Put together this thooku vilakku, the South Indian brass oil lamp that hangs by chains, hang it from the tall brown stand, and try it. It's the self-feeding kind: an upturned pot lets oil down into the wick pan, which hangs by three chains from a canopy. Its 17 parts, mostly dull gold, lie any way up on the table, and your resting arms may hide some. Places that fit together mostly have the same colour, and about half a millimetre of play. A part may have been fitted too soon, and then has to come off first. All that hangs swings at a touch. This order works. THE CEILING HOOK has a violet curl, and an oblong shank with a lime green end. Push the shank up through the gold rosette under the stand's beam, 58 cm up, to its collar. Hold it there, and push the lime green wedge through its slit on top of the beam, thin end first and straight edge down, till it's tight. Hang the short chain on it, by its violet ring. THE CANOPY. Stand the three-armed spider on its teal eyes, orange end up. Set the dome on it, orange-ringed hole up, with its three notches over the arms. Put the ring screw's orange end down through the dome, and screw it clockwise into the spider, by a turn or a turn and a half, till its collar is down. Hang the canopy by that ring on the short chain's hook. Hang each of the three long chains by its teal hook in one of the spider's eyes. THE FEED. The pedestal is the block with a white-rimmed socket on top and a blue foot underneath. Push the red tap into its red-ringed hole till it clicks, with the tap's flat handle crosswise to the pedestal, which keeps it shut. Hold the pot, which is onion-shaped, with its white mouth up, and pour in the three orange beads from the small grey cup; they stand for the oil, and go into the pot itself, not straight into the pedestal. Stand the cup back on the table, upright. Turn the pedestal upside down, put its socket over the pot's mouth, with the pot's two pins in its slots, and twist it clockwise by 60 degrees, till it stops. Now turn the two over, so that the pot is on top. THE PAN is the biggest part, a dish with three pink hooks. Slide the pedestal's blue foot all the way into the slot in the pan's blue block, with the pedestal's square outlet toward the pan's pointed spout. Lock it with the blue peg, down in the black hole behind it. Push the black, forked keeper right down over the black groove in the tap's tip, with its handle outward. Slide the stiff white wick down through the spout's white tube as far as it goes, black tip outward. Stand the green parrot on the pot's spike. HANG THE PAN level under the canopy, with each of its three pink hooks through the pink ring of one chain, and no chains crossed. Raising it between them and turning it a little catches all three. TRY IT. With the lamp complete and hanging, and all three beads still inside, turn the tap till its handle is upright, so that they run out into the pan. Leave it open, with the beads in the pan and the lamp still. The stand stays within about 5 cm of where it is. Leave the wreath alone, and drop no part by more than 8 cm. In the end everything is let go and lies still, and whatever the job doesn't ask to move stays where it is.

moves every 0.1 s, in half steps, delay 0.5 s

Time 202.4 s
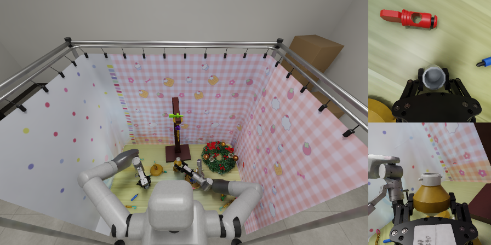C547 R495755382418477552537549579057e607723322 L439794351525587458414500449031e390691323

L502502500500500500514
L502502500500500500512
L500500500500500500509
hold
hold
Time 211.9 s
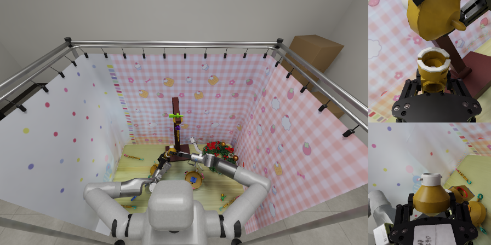C547 R486727388404505528522576561057e611704323 L476744395529499596578558477036e386714314

L478490543523508531490
L478490543523508531490
L482494541523510531490
L486492539523510531490
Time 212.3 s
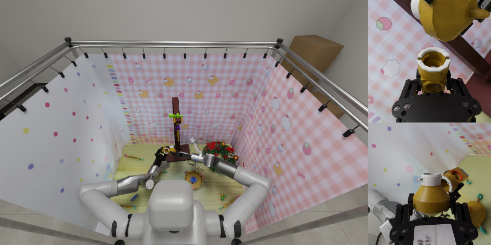C547 R486727388404505528522576561057e611704323 L471739401536489593562577485036e383709312

L488492540523510531490
L490490538523510531490
L490492538523510531490
L494490536523512529490
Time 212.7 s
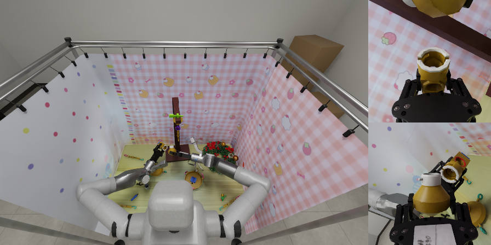C547 R486727388404505528522576561057e611704323 L468737409545483588543590495036e383706312

L496490536523512529490
L499488532525512531490
L503488528525512531490
L509480520523512529490
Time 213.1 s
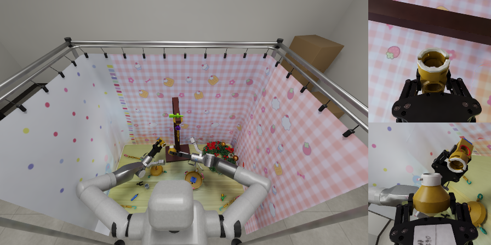C547 R486727388404505528522576561057e611704323 L466736416556481580522597508036e384703315

L515474513521512529490
Re500510498 L526460497521514531490
Re500510498 L537452486521516531490
L541446474517514523490
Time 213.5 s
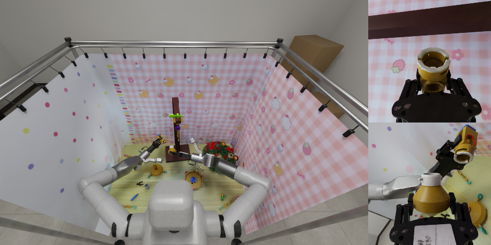C547 R486727388404505528522576561057e611704323 L466734422568481571502597524036e387701319

L540448466511510517490
L538452462509510514490
L525462475508506510490
L521470479506504508490
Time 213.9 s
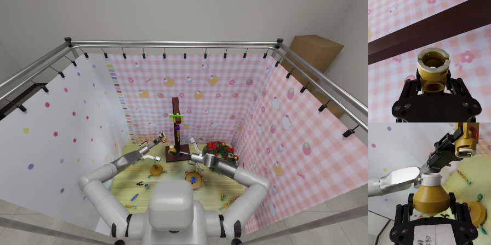C547 R486727388404505528522576561057e611705323 L470729423578488561483591539036e388696321

L521474479504504508490
L521474479504504506490
L517478483504504504490
L513482487504504504490
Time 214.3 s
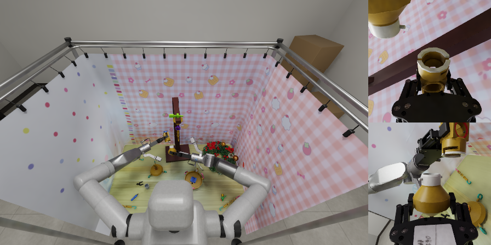C547 R486727388404505528522576561057e611705323 L478720417584493554476585547036e387689318

L508486490
L508488492502502504490
L508490492
L506488492
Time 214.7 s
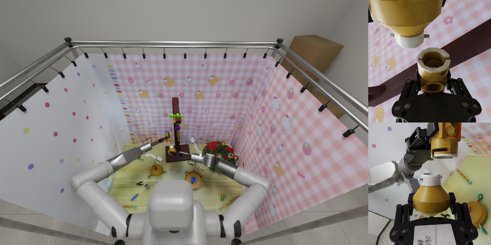C547 R486727388404505528522576561057e611706323 L482715413585496552473582550036e386686316

L506490492502502502490
L506488494
L504492496
L502496498
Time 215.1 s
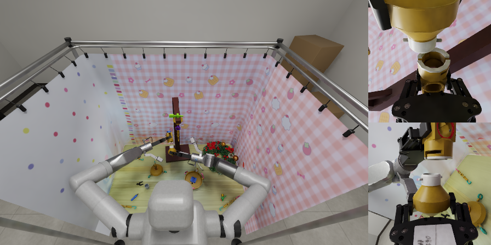C547 R486727388404505528522576561057e611706323 L484713410586498550472581552036e386685316

hold
hold
hold
hold
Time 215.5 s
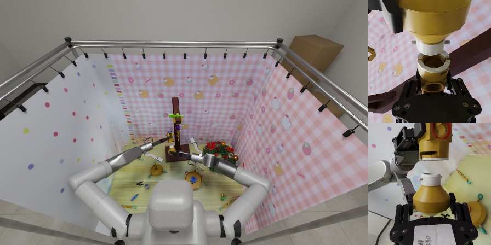C547 R486727388404505528522576561057e611706323 L486712409587499550471580553036e386684315

L500500496
L500502490
L501504486
L501506486502500500490
L501508488
L500508490
L500506494
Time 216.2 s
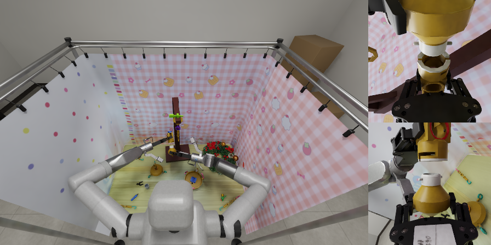C547 R486727388404505528522576561057e611706323 L486711408587499549471580553036e385684315

L500504496
hold
hold
hold
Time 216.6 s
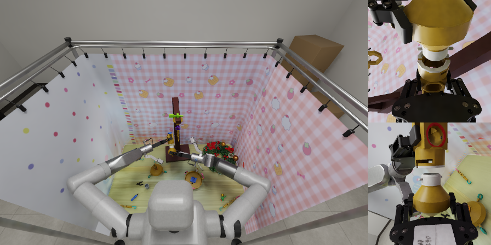C547 R486727388404505528522576561057e611706323 L486712406587498550471579554036e384684313

hold
hold
hold
hold
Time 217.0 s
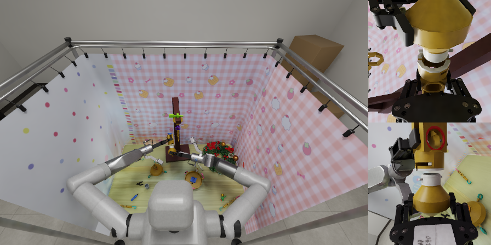C547 R486727388404505528522576561057e611706323 L486712405587498549471579554036e384685313

hold
L500502498
L500504494
L502508492
L502508490
L502508492
L500506492
L502508490
L502506492
L502508492
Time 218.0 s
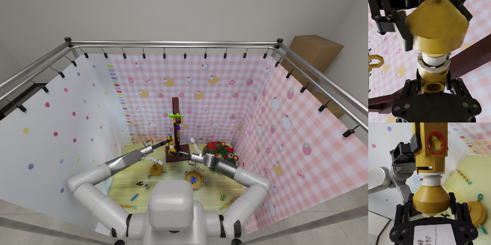C547 R486727388404505528522576561057e611706323 L486714404587498549471579554036e384685313

L502508490
L502508492
L500504496
hold
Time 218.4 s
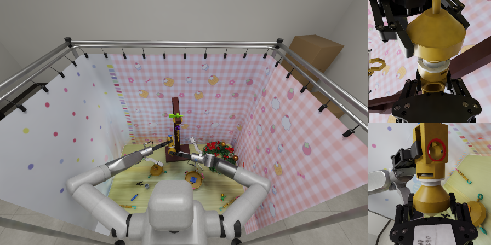C547 R486727388404505528522576561057e611706323 L486715403587498549471579554036e383686312

hold
hold
R500500502498494508490 L502502498502508492490
R500500502495488518490 L502502498503514484490
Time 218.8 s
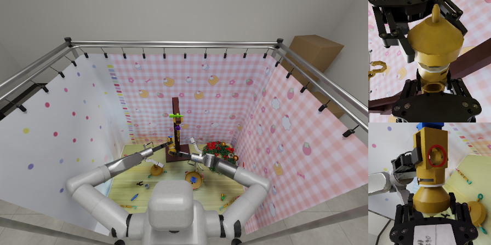C547 R486727388404505528522576561057e611706323 L487716401587498550471579554036e383686312

R498504506495486520490 L500506500503516482490
R498504506495486520490 L500506500503516480490
R498504506495486520490 L500506502503516480490
R500504508495486520490 L502506502503514480490
R500502508495488520490 L502504502503514480490
R498502506495488520490 L500504502503516480490
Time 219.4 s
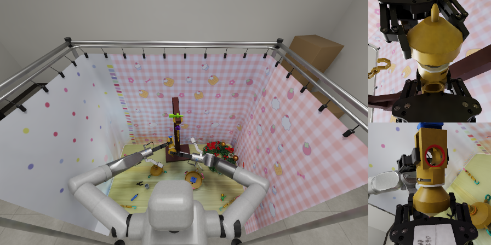C547 R486726388402497522511579561057e610708324 L487715401589490544481580557036e384688314

R498502506495486520490 L500504502503516480490
R498502508495486520490 L500504502503516480490
R498502508497490514490 L502502502501512486490
R498500508498494510490 L502502502500506490490e508536506
